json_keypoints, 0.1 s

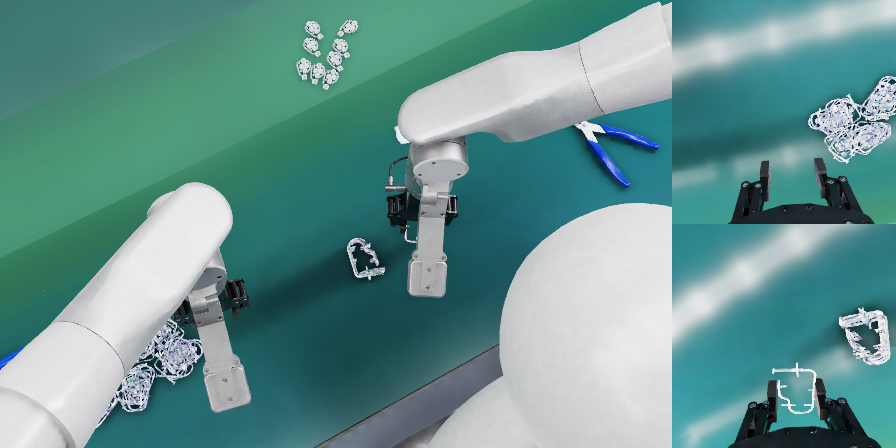R 370 -95 50, 0 0 -100, 48 87 0, 33. L 374 197 101, 0 0 -100, 19 98 0, 42. Camera 19 227 1221, 32 -18 -93, -49 -87 0
{"right": {"points": [370.1, -95.0, 170.3, 357.0, -117.9, 50.3, 382.8, -71.3, 50.4]}, "left": {"points": [373.6, 197.1, 220.8, 380.0, 227.8, 100.9, 368.0, 166.9, 100.7]}}

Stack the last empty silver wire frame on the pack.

{"right": {"points": [370.5, -69.4, 170.3, 359.6, -91.0, 50.2, 380.6, -47.0, 50.3]}, "left": {"points": [373.6, 197.0, 220.8, 380.2, 228.2, 100.9, 368.0, 166.5, 100.7]}}
